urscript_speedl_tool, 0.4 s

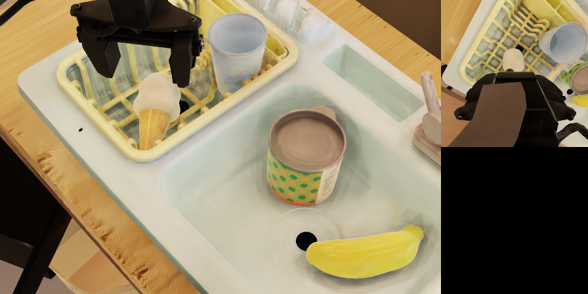R -61 430 387, 7 100 1, 97 -7 -22, 52. Camera 528, 0 82 58, 100 0 0

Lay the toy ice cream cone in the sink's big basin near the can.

speedl(in_tool([0.009, -0.008, 0.022, -0.02, 0.01, -0.04]), a=5)
rq_move(0)
